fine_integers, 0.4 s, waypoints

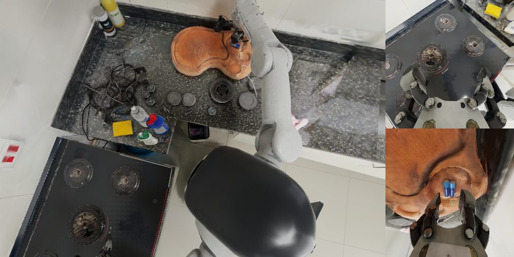R 388 -711 68, 1 -12 -99, 8 -99 12, 45. L 354 447 179, 74 -32 -59, -37 -93 4, 120. Camera 197 -8 1010, 11 -17 -98, -83 -56 0
38770,-71127,6770,30148,1277,73,4501,35447,44749,17880,25867,-4780,13073,12020

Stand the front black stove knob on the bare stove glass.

38773,-71052,10152,30168,1269,90,5450,35446,44749,17880,25867,-4780,13073,12020
